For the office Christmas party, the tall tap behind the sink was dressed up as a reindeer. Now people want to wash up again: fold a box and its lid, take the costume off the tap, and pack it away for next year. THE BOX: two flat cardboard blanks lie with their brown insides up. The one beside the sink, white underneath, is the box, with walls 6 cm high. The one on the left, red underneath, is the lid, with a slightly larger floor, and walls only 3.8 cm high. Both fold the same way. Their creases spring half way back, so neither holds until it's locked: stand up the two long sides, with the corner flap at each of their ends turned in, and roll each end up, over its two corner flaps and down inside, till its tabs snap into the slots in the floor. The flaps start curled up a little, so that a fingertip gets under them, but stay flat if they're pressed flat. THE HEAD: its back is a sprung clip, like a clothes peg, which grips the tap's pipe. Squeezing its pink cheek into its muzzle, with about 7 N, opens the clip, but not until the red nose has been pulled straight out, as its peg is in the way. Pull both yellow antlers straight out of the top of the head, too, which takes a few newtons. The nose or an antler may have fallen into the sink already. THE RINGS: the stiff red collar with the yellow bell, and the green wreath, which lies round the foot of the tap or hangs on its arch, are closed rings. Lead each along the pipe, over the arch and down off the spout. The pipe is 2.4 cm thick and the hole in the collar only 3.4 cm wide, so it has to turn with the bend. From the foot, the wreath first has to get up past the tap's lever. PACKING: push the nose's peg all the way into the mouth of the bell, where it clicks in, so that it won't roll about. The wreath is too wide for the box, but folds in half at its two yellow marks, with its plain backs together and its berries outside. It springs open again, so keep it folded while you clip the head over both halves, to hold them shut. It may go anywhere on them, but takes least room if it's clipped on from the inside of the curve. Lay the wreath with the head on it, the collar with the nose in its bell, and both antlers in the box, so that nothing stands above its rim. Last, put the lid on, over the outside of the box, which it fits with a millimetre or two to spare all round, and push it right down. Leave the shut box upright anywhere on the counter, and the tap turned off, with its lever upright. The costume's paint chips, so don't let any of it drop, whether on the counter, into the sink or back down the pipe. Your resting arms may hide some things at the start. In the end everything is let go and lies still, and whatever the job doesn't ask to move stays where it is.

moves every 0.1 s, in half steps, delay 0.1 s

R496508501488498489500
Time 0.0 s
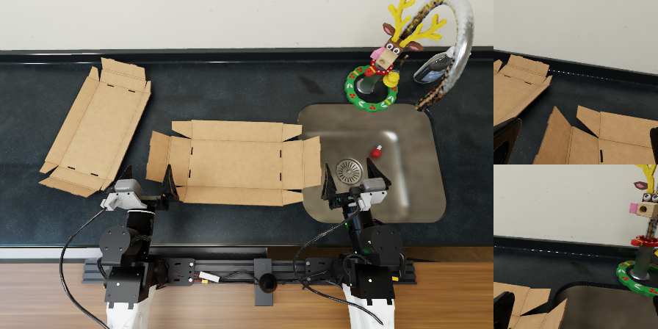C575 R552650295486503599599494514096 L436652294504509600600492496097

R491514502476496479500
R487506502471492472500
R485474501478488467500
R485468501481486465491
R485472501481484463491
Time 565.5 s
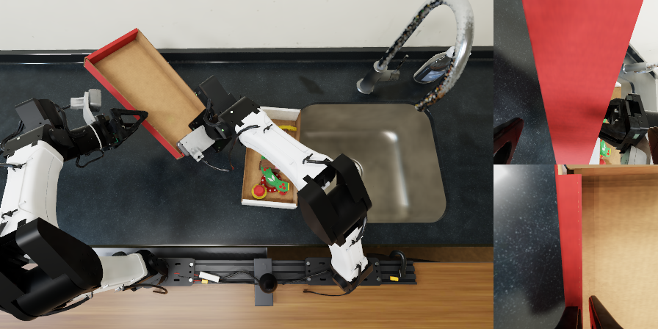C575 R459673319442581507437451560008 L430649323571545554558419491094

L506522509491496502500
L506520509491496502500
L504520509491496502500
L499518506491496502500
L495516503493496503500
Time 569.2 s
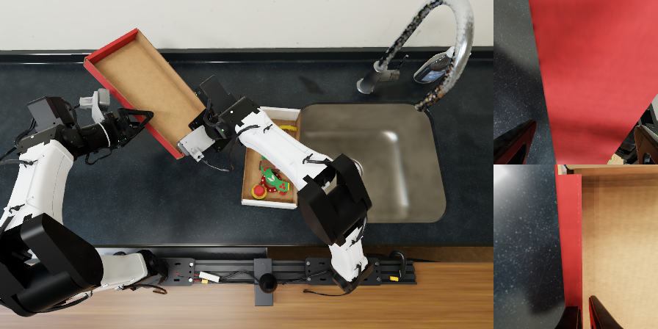C575 R459673319442581507437451560008 L431653324570548553558419496072

L500496502502500500490
L498496502502500500490
L498496502502500500490
L498496502502500500490
L500496502502500500490
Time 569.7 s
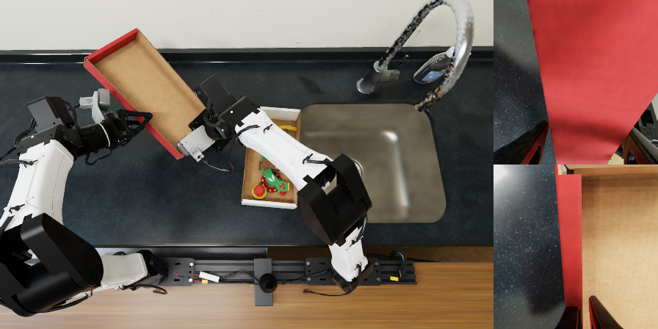C575 R459673319442581507437451560008 L431653324570548553558419495052

L500496502500500500490
L500496502500500500490
L498496502502500500490
L498498502500498500490
L498498502500498500495
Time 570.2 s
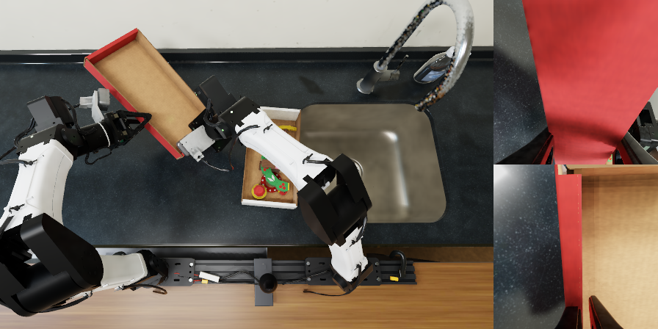C575 R459673319442581507437451560008 L432652324570547553558419495041

L500498502500500500495
L500498502500500500495
L498498502500498500505
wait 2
R498500500500500500514
R500500500500500500505
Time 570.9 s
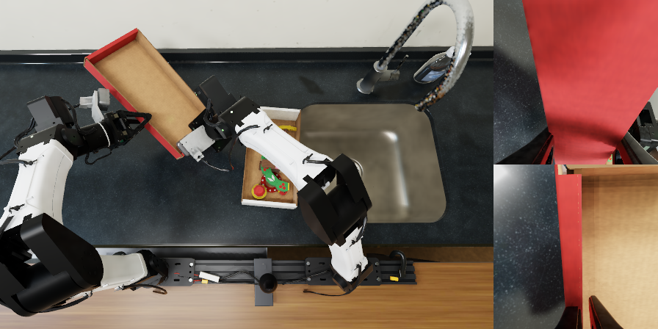C575 R459673319442581507437450560010 L432652324570547553558419495041

hold
hold
hold
hold
hold
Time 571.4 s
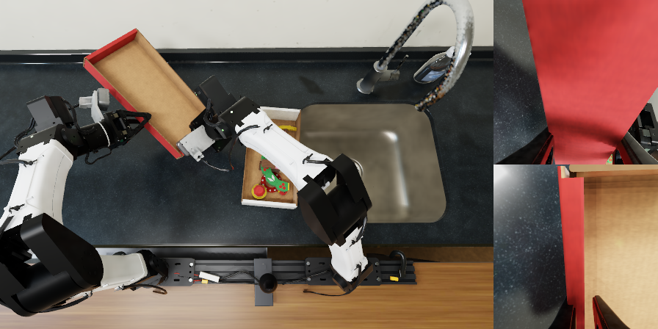C575 R459673319442581507437450560013 L431653325570548553558419496041

R500500500500500500511
R500500500500500500511
R500500500500500500506
hold
hold
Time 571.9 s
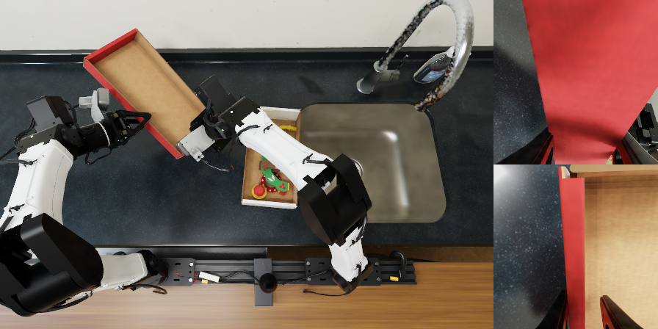C575 R459673319442581507437450560024 L431653325570548553558419496041

hold
R515478497
R531456496
R544434493
R551414500505498503500
R538426502507498504500
R519444506509498506500
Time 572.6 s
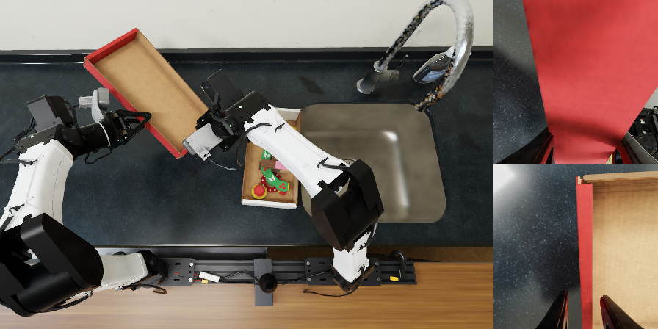C575 R465666317444582505437453562024 L432652325570547553558418496041

R505470505507498504500
R503486505
R503488505
R503488505
R504488503
R504488503
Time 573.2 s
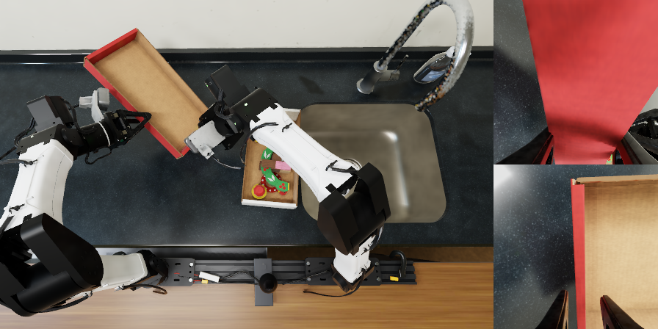C575 R466663318443582506437451561024 L431652325570547553558419496041

R504488503
R504488503
R504488503
R504488503
R504488503
R504488503
R504488503
R504490503
R504494503
R504500503
R504502503
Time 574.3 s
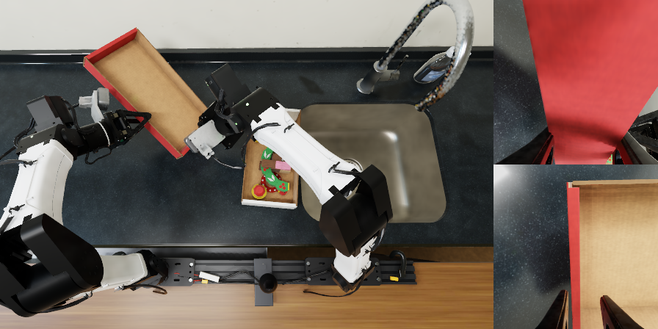C575 R466662318442581507437450559024 L431652325570547553558419496041

R504502503
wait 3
R528490504490512498500
R556476507482522498500
R554474507484522499500
R547474510481528502500
R546486503475534503500
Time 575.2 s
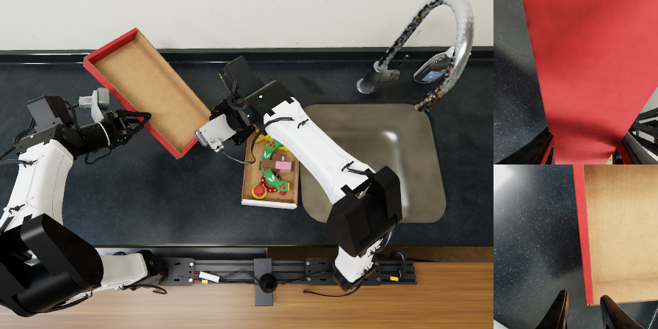C575 R475659320444583508442454567024 L431652325570547553558419496041

R553498503469542504506
R559504502465546503506
R557512493461546502505 L509498506513510507500
R553518490459546502500 L516494511524518511500
R551520490459546502500 L521492517536524514500
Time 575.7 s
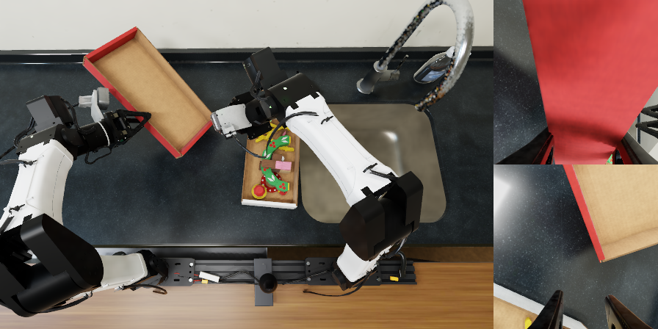C575 R486657322445583510462465585031 L431652325570547554560420492041

R551518490461548502500 L529492516538528514500
R551516488461548502500 L534496513538530512500
R550516486461548502500 L534500511536530512500
R548514485460548504506 L534502511536530512500
R546514483460548504506 L534504511536530512500
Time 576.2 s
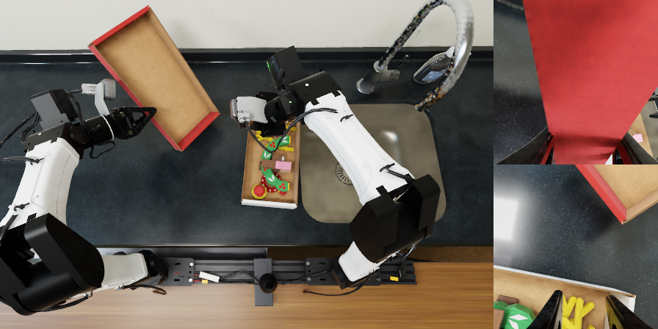C575 R498659323447585509492484598034 L436648329573541555566437459041

R545512481460548504505 L535508509537530510500
R543512480462548506500 L533514509537528510500
R541510478462548506500 L533516507535528509500
R540510475460548506500 L535516507532528511500
R538508475460546506505 L533514507534528511500
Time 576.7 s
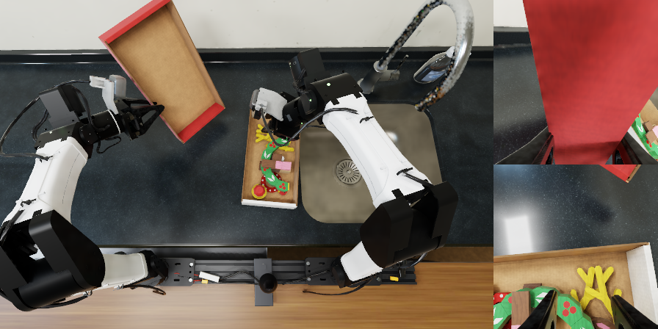C575 R508659321448585508521504598038 L441647332578534553563459434041

R536506475460546508505 L533514507536526512500
R534506474462548508500 L532514504538526512500
R532504472462548508500 L532516503534526511500
R531502470460548508500 L530518502534526511500
R530502472460548508500 L530518504536524512500
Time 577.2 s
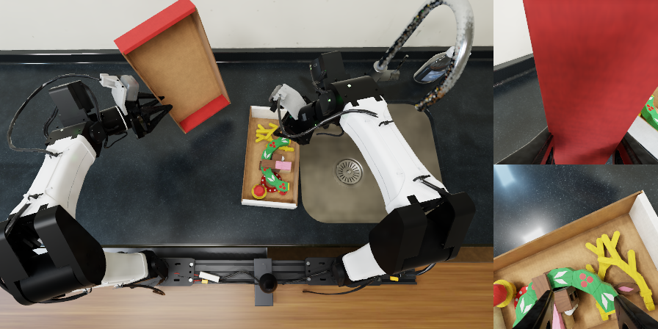C575 R516658318447585507545521587042 L445645333582529550556485418041

R528502471461548510506 L530518504538524512500
R527502469461548510506 L530522502536524512500
R525500466459548510505 L528524502534522513500
R525498468459546510500 L526526501536520514500
R523500470459546510500 L524526501538520514500
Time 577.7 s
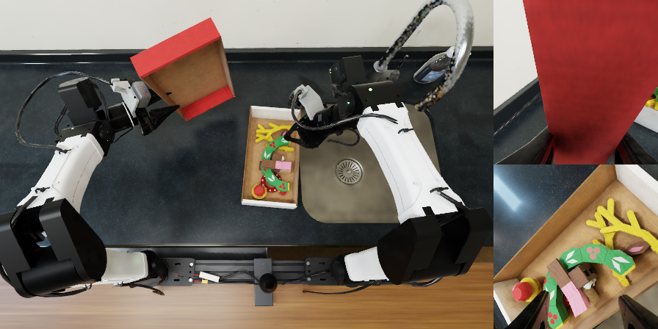C575 R523656313445583506567540562050 L450644335585523547543521412041

R521500470461546512500 L522528501536518515500
R519500467461546512500 L520532502533516517500
R519498467459546512500 L517532506535514517500
R519498469459546512506 L511538508535510519500
R516502471459546512506 L504544511532506523500
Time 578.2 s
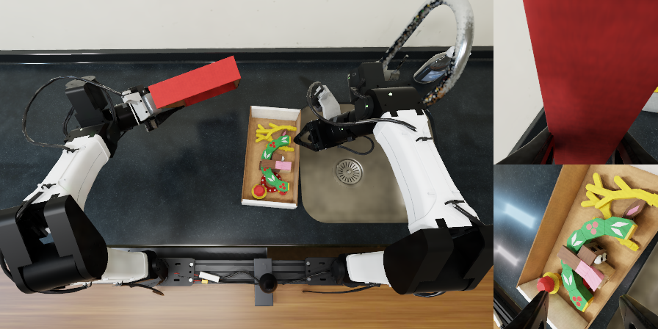C575 R528654309442582506578552535051 L452645336586521547532549419041

R516504471459546512505 L502550511532504525500
R514504470459546512500 L503554515533502527500
R516504471457546512500 L514556511533504527500
R514504472457546512500 L525556507532506525500
R513506474457546510505 L536554501532510523500
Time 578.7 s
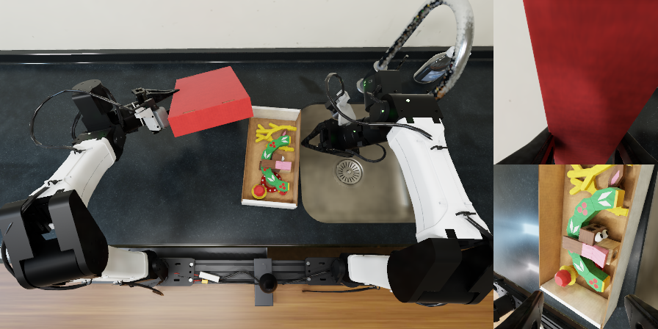C575 R533653305440579506580560501057 L453648337584521550519575437041

R513508474459546510505 L543554499530512521500
R515510475457546512500 L551554492529514520500
R515510475457546512500 L556554487529516518500
R513512476457544512500 L561550482529518516500
R511512478457544512500 L564550476528518514500
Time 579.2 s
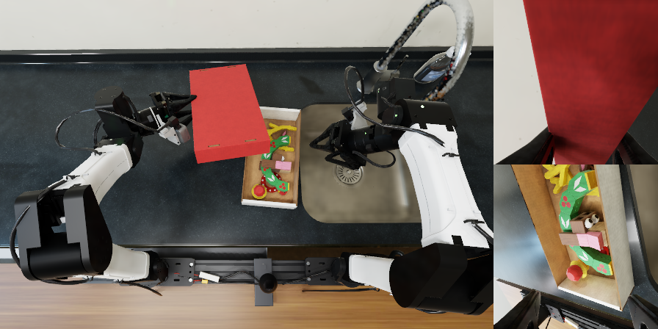C575 R537653302437578507571561464061 L465652335587518546500593464041

R513512478457544512506 L565548471528520512500
R513514478455544511506 L566546467526520512500
R512514480455544511505 L567546461527522510500
R512516482457544512500 L570544455527522510500
R512518482457544512500 L570542449525524507500
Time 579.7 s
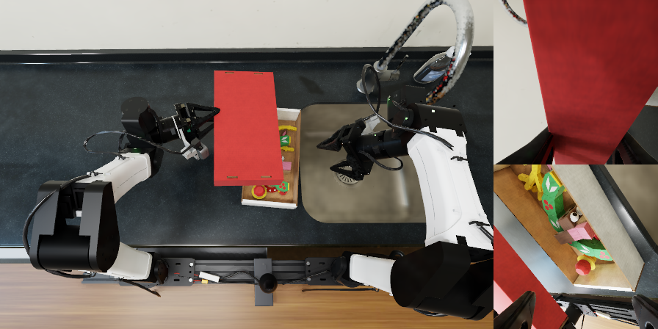C575 R541654299435576507554553435068 L479654327593512535489599494041

R512518480455544511500 L569540445525524505500
R505514485465532509500 L545536462513516505500
R505516485465532509500 L523538478499508504500
R508520483462534508500 L507530495493502503500
R512526482457540510506 L505530497490500500500
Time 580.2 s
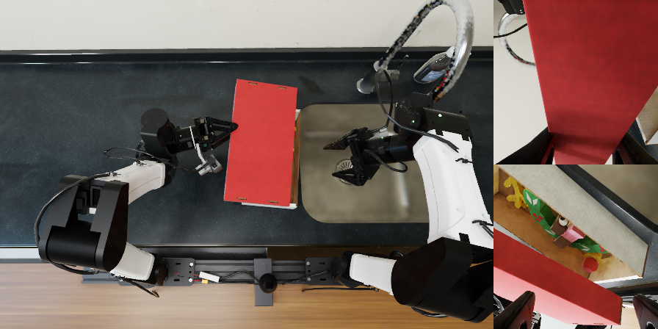C575 R544655298434575508536541416068 L487656321596510527487599511041

R512530482455542511506 L504528499490500500500
R511536484453542511505 L504530499485500501500
R511540486452544513500 L504530499485500501500
R511554486452544513500 L504530499485500501500
R513568486450544514500 L504528499485500501500
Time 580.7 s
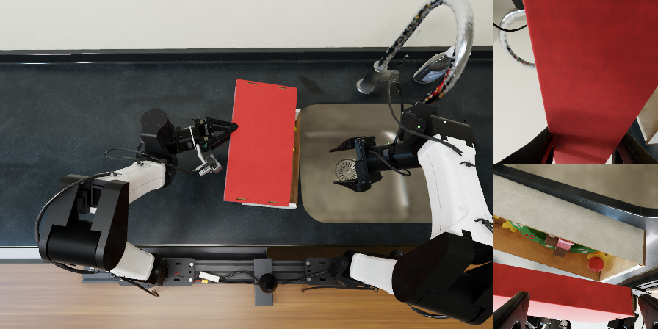C575 R547659296433573509514525404076 L487656321596509527487598512041

R507572485457534512505 L504528499485500501500
R501570486465524511505 L504528499487500502500
R497560485472516508500 L504526499487500502500
R497552487476512509500 L504526499487500502500
R497544487478510508500 L504526499488500500500
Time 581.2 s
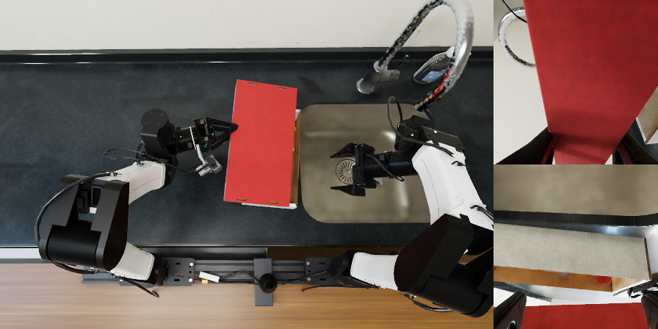C575 R549670295432572510496510401080 L487656320596510527487598512041

R497540487480510506500 L504524499488500500500
R495538487482508507500 L504526499486500499500
R495538487482508507500 L504528499485500501500
R495538487482508507500 L504528499484500501500
R495536487482508507500 L504528499485500501500
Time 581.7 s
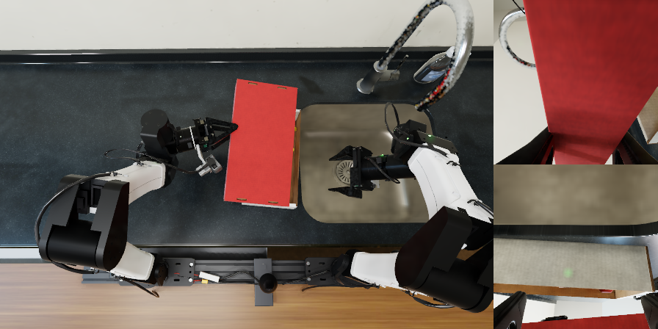C575 R549674295432572510493508401080 L487656321596509527487598513041

R495530487482506507500 L504526499486500499500
R495526487482504507500 L504526499486500499500
R495522487484504507500 L504528499485500501500
R494520489486504507500 L504530499484500501500
R494520489487504505500 L504528499484500501500
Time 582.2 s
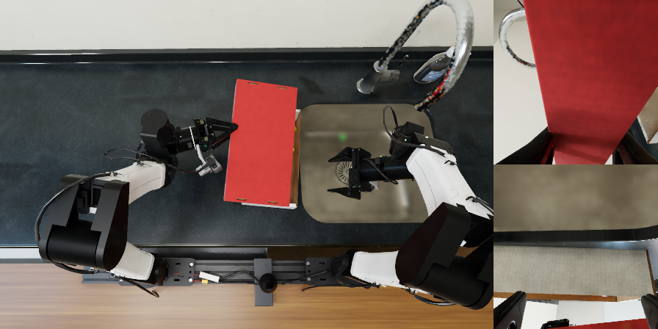C575 R550675294432572510492506401080 L487656321596509527487598513041

R494520489487502505500 L504526499485500501500
R495520487487502505500 L504526499486500499500
R494520489487502505500 L504524499488500500500
R494520489487502505500 L504526499486500499500
R494520489487502505500 L504528499484500501500
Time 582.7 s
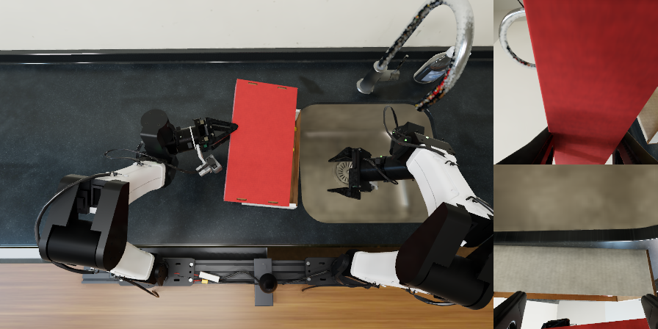C575 R550675294431572510492506401080 L487656321596509527487598513041

R494520489487502505500 L504528499484500501500
R494520489487502505500 L504528499485500501500
R494516489489502506500 L504526499486500499500
R497508493493502503500 L504526499486500499500
R498504498 L504526499485500501500
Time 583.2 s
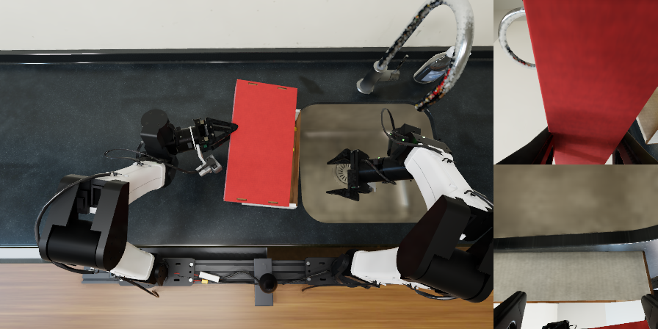C575 R549677293430571507491501400080 L487656321596509527487598513041

L504528499484500501500
L504528499485500501500
L504526499488500500500
L504524499488500500500
L504526499486500499500
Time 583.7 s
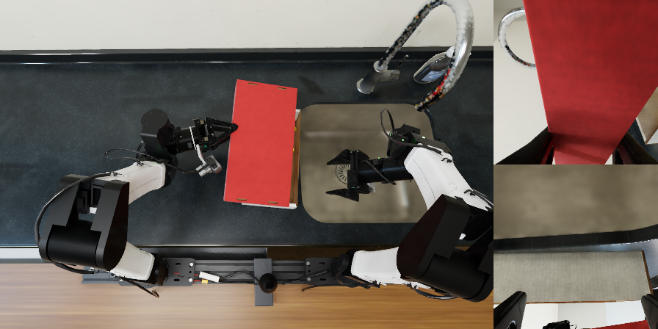C575 R549677293430571507491501400080 L487656320596509527487598513041

L504528499484500501500
L504528499484500501500
L504528499485500501500
L504526499486500499500
L504526499486500499500
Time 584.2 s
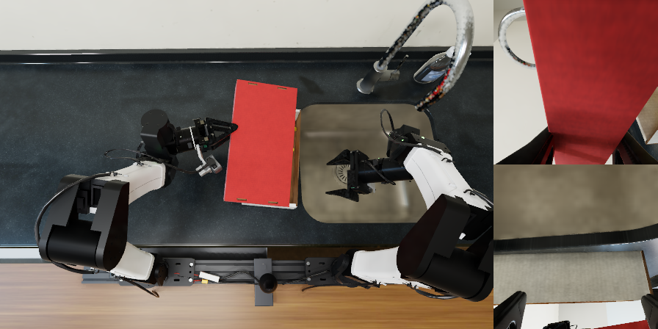C575 R549678293430571507491500400080 L487656320596509527487598513041

L504526499485500501500
L504528499484500501500
L504528499485500501500
L504526499488500500500
L504524499488500500500
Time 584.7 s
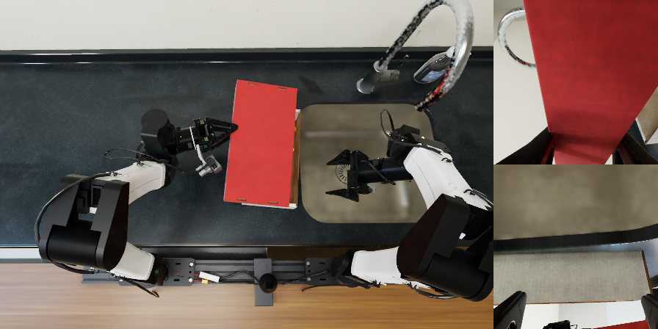C575 R549678293430571507491500400080 L487656320596510527487598512041

L504526499486500499500
L504528499484500501500
L504528499484500501500
L504528499484500501500
L504526499486500499500
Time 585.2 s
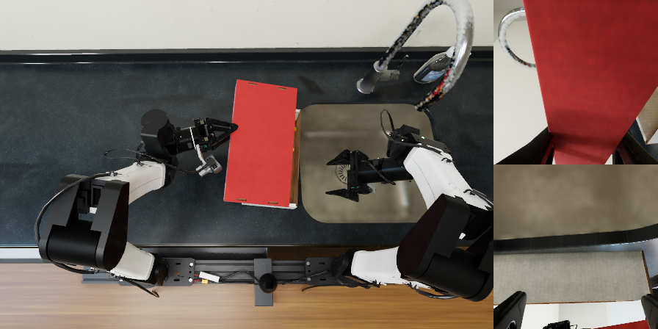C575 R549678293430571507491500400080 L487656320596509527487598513041

L504526499486500499500
L504526499485500501500
L504528499484500501500
L504528499485500501500
L504524499488500500500
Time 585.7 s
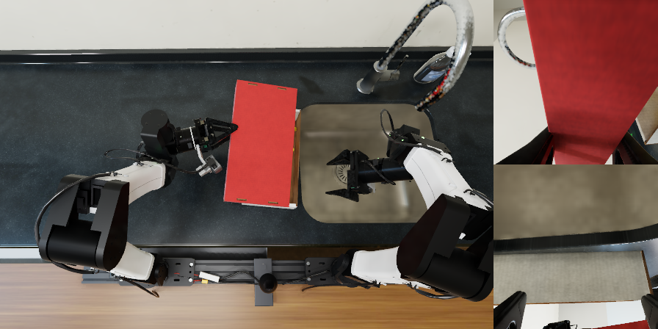C575 R549678293430571507491500400080 L487656320596510527487598512041

L504524501488500500500
L528530492486500499500
L549538481485500501500
L544540485482500500500
L538544492481494502500
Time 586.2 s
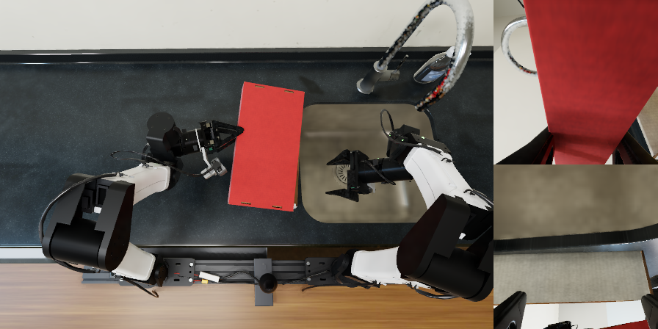C575 R549678293430571507491500400080 L492656318597508524488598515041

L533542497481492502500
L536542493481492502500
L525540499481492502500
L513544505484492501500
L507548507484492501500
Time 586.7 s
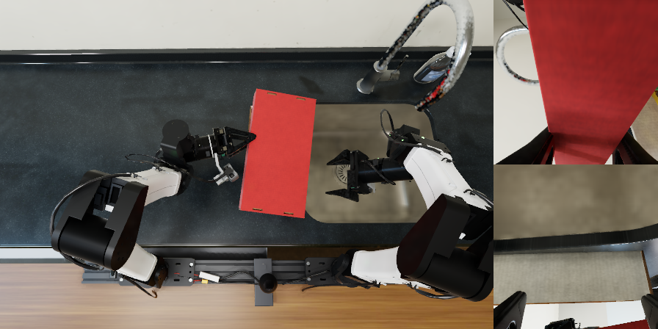C575 R549678293430571507491500400080 L498658315597509524488598515041

L505554505481494502500
L504552503481494502500
L504548503483494503500
L504548503483496503500
L504546503483496503500
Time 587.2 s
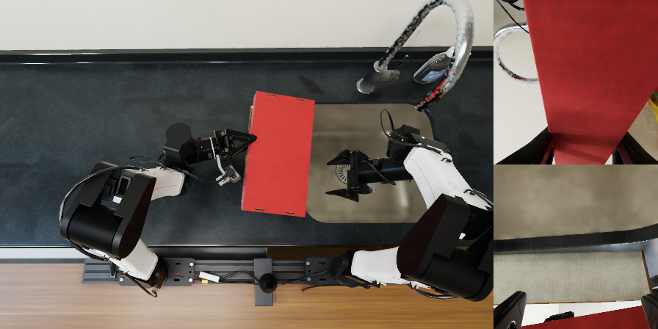C575 R549678293430571507491500400080 L499662315596509525488598513041

L502540502485496501500
L502534502485496501500
L502532502485496501500
L502532502483496503500
L502532502483496503500
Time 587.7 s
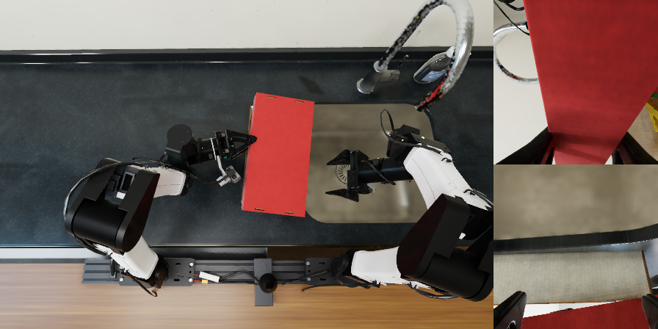C575 R549678293430571507491500400080 L499664315596509525488598514041

L502530502483496503500
L502530502485496501500
L502530502485496501500
L502530502485496501500
L502530502483496503500
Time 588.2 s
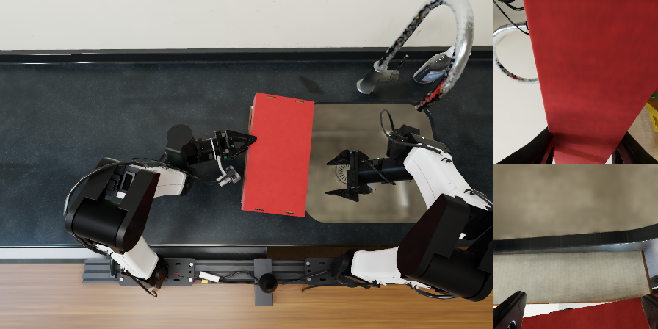C575 R549678293430571507491500400080 L499664315596509525488598514041

L502530502483496503500
L502530502483496503500
L502528502485496501500
L502528502485496501500
L502528502485496501500
L502528502485496501500
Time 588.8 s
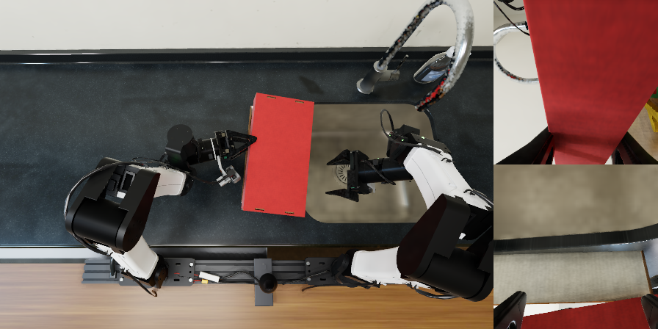C575 R549678293430571507491500400080 L499664315596509525488598513041

L502530502485496503500
L502530502483496503500
L502530502485496503500
L502528502485496501500
L502528502485496501500
L502528502485496501500
L502528502485496501500
L502528502485496503500
L502530502485496503500
